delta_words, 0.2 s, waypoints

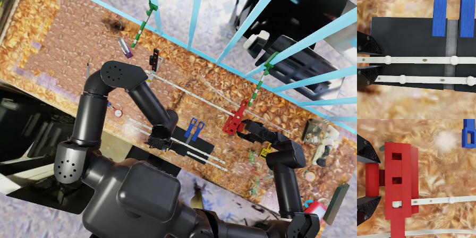R 357 981 -67, -31 94 16, 45 0 89, 56. L -76 969 -111, 0 100 0, -42 0 -91, 20. Camera 996, 0 100 -2, 100 0 0

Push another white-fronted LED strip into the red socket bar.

R right 0 close 42 L right 0 tipaway 0 close 20
